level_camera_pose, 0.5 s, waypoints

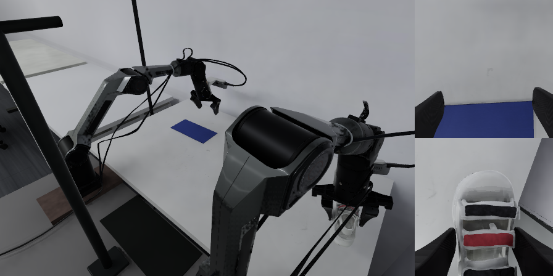R 317 449 326, 21 98 -4, 88 -21 -43, 54. L 1 480 921, 22 94 25, 77 -2 -63, 88. Camera 569, 0 57 82, 100 0 0
R579612331521598496588479457054 L500620480522594525577498437088

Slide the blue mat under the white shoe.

R578618321517598490580480443014
